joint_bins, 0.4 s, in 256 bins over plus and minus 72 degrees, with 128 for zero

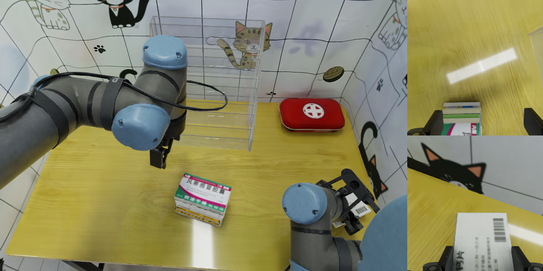R joints 87 -77 150 -187 -127 54, 385 -357 52, 29 -64 -71, -91 -41 0, 66. L joints -100 -94 -108 -68 95 -83, 467 118 174, 3 11 -99, 96 -30 0, 87. Camera 76 6 755, 61 3 -79, 4 -100 -1

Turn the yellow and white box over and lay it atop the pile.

128 128 128 128 128 128 191 142 124 138 119 120 142 254
